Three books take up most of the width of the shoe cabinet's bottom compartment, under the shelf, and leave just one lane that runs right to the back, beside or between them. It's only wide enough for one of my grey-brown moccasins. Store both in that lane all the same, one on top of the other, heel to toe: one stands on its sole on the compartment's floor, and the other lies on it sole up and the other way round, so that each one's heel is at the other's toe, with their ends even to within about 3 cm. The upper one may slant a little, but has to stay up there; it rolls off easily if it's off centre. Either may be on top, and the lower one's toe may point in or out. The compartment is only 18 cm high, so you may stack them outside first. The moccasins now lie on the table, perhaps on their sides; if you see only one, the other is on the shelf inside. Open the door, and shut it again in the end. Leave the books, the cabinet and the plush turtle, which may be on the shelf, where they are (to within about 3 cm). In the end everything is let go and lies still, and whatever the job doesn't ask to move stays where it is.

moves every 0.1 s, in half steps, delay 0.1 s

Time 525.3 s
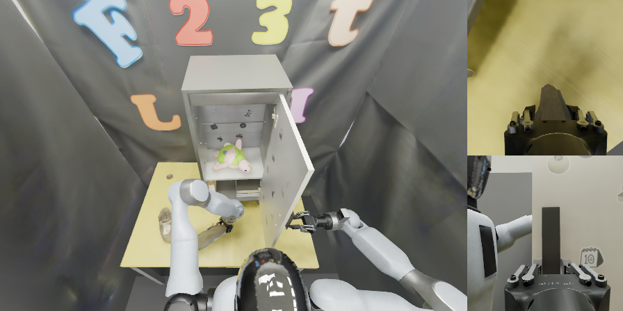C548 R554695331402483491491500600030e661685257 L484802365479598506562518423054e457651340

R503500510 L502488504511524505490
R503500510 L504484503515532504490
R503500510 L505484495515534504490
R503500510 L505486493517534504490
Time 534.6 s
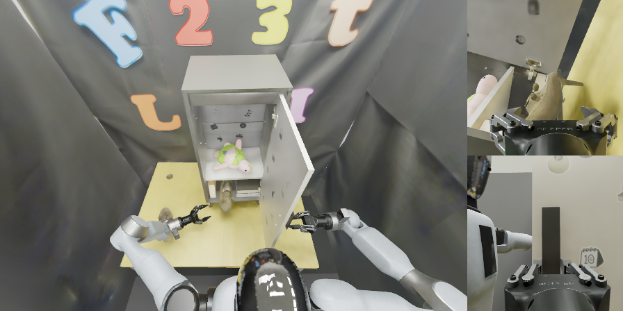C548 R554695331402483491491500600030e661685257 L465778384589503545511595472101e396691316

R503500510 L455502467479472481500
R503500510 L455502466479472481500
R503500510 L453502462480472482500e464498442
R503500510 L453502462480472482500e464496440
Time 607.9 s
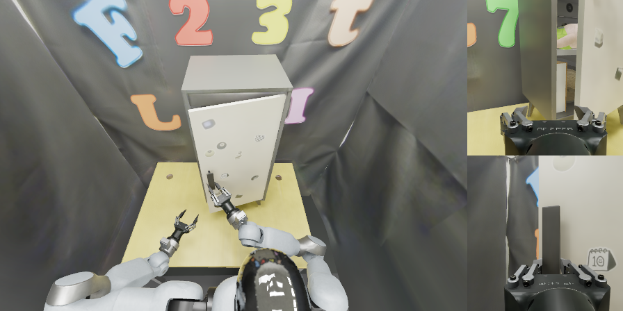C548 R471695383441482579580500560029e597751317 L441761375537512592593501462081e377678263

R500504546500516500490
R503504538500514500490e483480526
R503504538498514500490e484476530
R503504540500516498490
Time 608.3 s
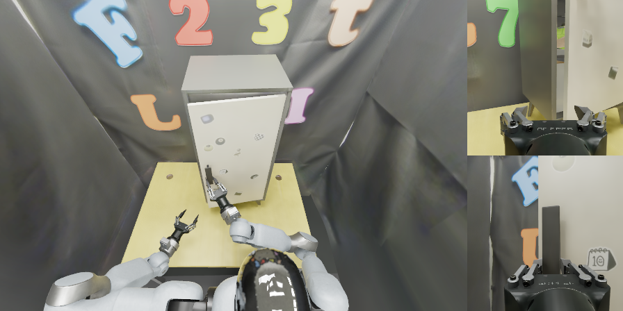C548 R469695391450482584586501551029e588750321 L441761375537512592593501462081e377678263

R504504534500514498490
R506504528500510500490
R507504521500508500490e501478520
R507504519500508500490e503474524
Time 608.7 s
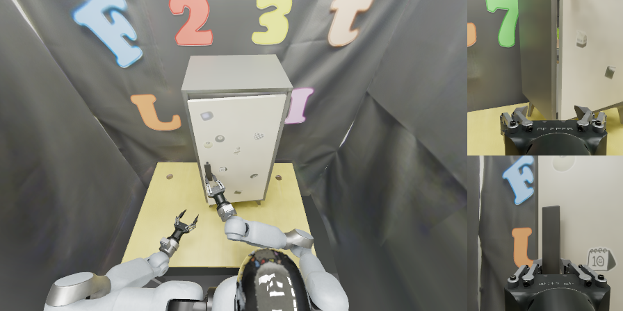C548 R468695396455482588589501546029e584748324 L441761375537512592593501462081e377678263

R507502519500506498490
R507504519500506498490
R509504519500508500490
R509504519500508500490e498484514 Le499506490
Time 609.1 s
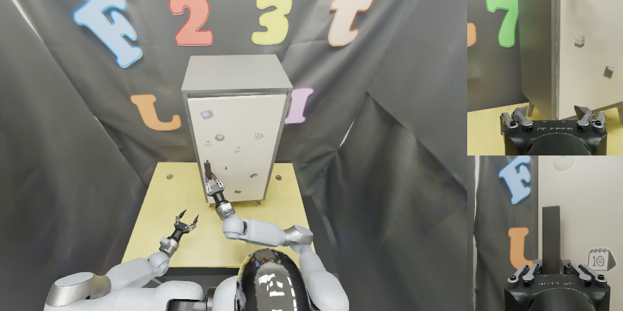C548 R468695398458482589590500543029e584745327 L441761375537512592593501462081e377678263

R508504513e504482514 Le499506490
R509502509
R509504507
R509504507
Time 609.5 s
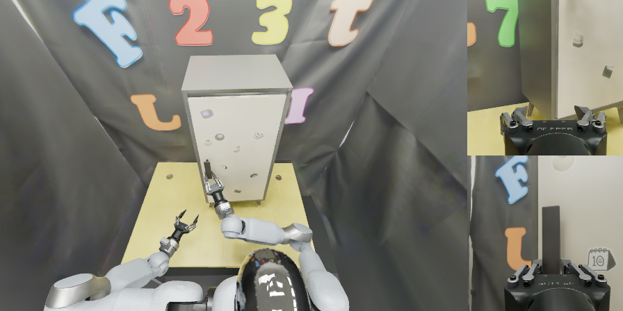C548 R468695399459482589591500541029e583743329 L441762375537512592593501462081e377679262

R509504507
R509504507
R509504507
R509504507
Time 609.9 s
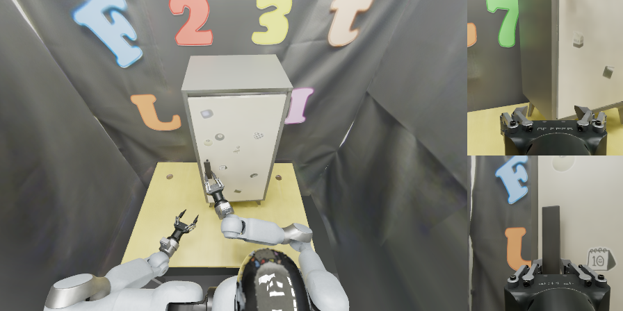C548 R468695399459482589591500541029e583743329 L441761375537512592593501462081e377679262

R509504511
R508504513
R508504515
R510504515e512480515
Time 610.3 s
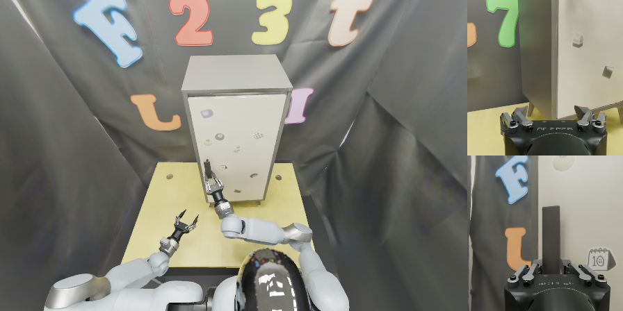C548 R468695400459481589591500541029e583742329 L441761375537512592593501462081e377679262

R510504517e514476516
R510502517
R510504517
R500500500500500500490
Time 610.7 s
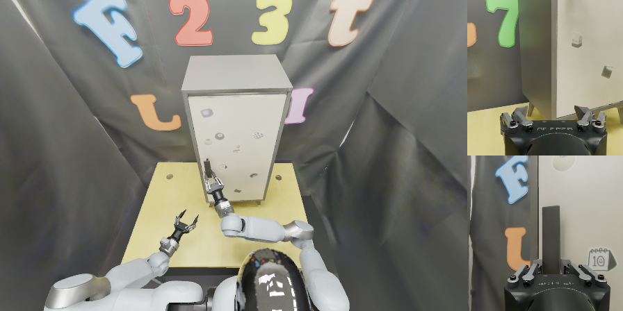C548 R467695401459482589591500542029e584739331 L441761375537512592593501462081e377679262

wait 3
R500500502500500500540
R500500502500500500540
R500500500500500500536
R500498498500500500518
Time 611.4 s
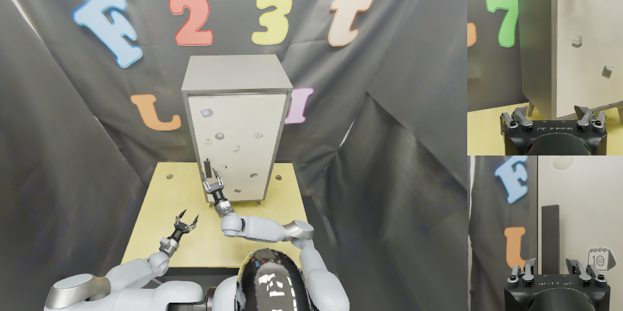C548 R468695401459482590591500541058e584739331 L441761375537512592593501462081e377679262

R500498498500500500505
hold
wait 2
R498498488
R499500476
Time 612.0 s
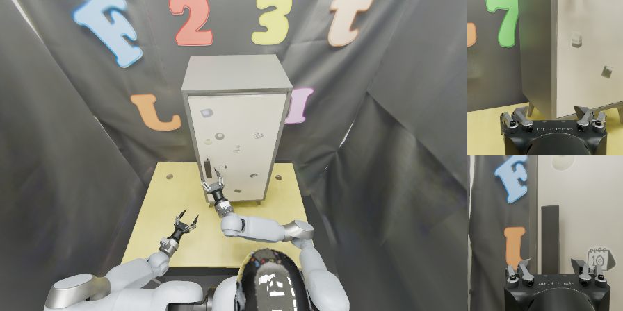C548 R468695401460482590591500541068e584739331 L441761375537512592593501462081e377679262

R502502453
R506506437
R502504455
R509506464
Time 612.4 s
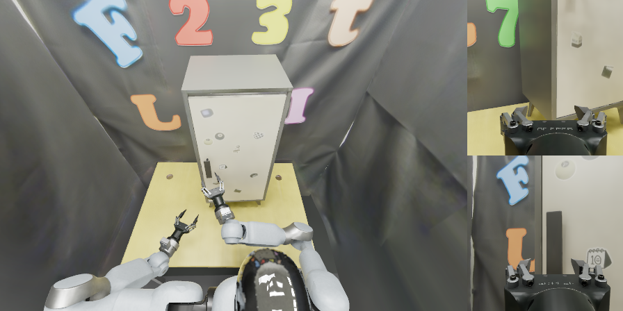C548 R469695392460481590591500541068e584741330 L441761375537512592593501462081e377679262

R520508467e517506492
R517508461
R512508468
R511506474
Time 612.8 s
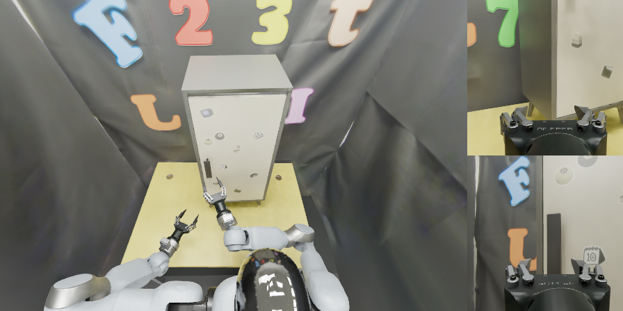C548 R472695386460481590591500541068e586742329 L441761375537512592593501462081e377679262

R506506487
R507506489
R509506489
R507506489
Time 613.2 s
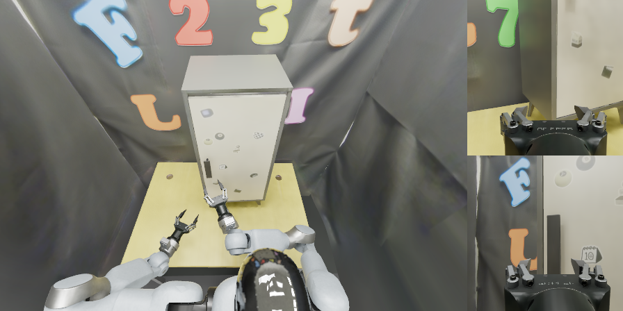C548 R473695383459481589591500541068e587744327 L441761375537512592593501462081e377679262

R507506491e504516485
R507506489e504518483
R507508491
R507504491
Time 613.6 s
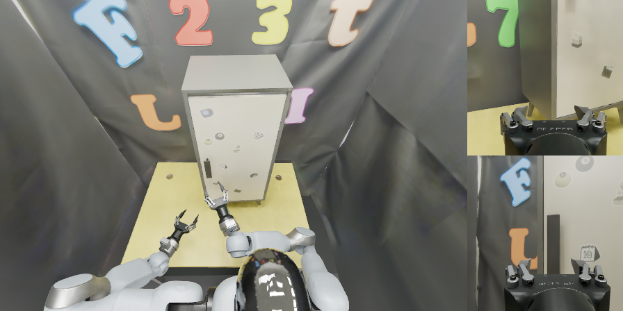C548 R474696381459482589591500542068e587745326 L441761375537512592593501462081e377679262

R505504495
R502504498
R502504500
R502504500
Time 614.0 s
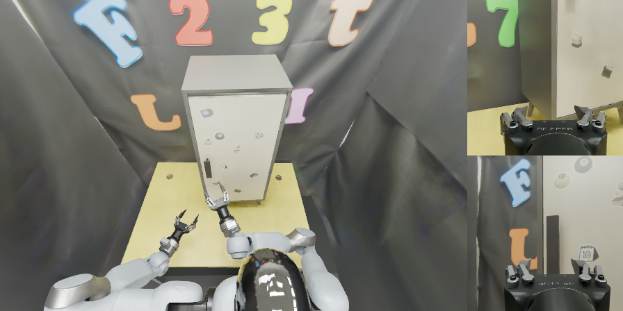C548 R475696380459481589591500541068e588746325 L441761375537512592593501462081e377679262

R502504500
hold
hold
hold
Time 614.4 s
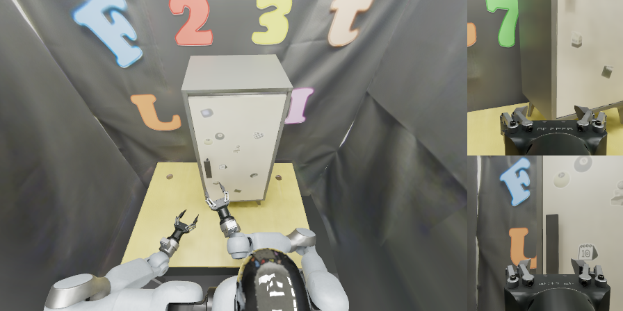C548 R475696380459482590591500541068e588746325 L441761375537512592593501462081e377679262

hold
hold
hold
hold
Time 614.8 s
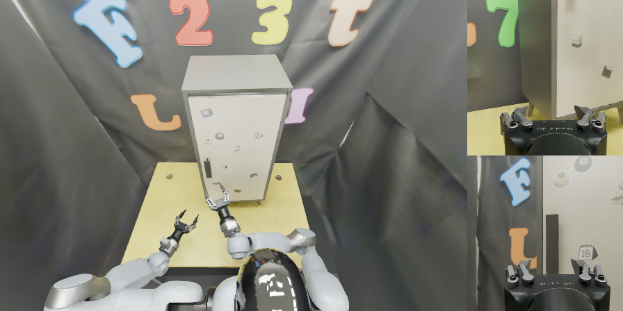C548 R475696380459482590591500541068e588746325 L441761375537512592593501462081e377679262

hold
hold
hold
hold
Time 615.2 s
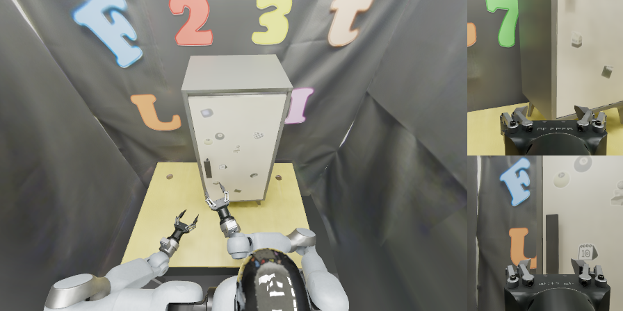C548 R475696380459482590591500541068e588746325 L441761375537512592593501462081e377679262

hold
hold
hold
hold
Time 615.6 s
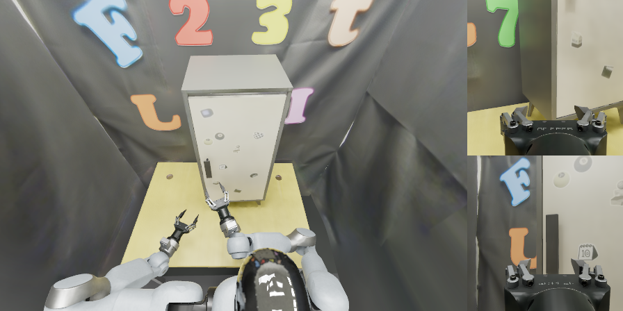C548 R475696380459482590591500541068e588746325 L441761375537512592593501462081e377679262

done
